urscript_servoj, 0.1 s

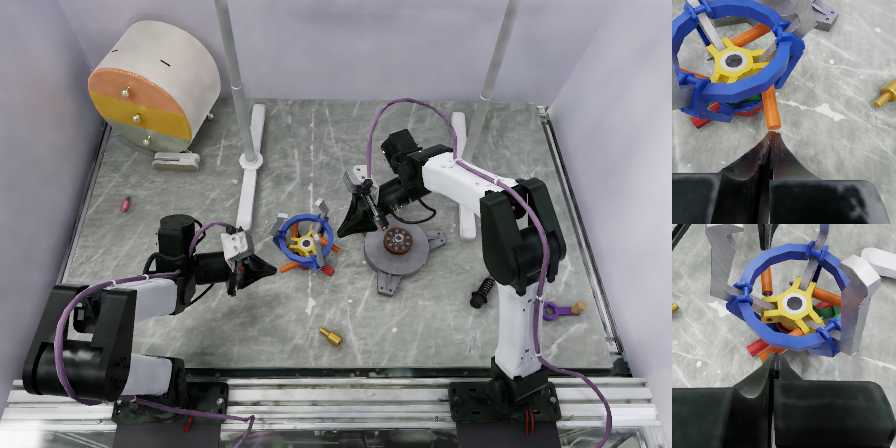R joints 24 119 85 -48 -69 -80, 310 -6 104, -33 88 -35, 94 35 -1, 0. L joints -5 78 17 25 64 33, 238 137 74, 26 -93 -24, -96 -27 1, 0. Camera -175 42 954, 51 -4 -86, -1 -100 4
servoj([0.4160, 2.0747, 1.4921, -0.8330, -1.2096, -1.3995]) # right
rq_move(255) # right
servoj([-0.0912, 1.3602, 0.3020, 0.4296, 1.1240, 0.5793]) # left
rq_move(255) # left

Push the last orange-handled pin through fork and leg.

servoj([0.4241, 2.0758, 1.4821, -0.7992, -1.2049, -1.3763]) # right
servoj([-0.0996, 1.3849, 0.2927, 0.4739, 1.1214, 0.5715]) # left
